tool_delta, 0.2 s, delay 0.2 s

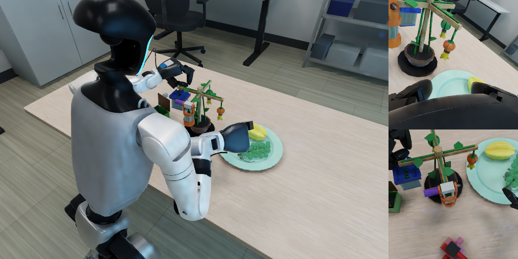R 122 543 584, -3 42 91, 92 -36 19, 50, tips -36 53 135, -38 111 127, -59 42 53. L -27 514 805, 64 77 -5, 76 -61 23, 0, tips 22 82 114, 22 89 117, 54 44 49. Camera 694, 0 68 73, 100 0 0

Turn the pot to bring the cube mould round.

R500500500500500500506t500500500 L492491496501501499500t500500500
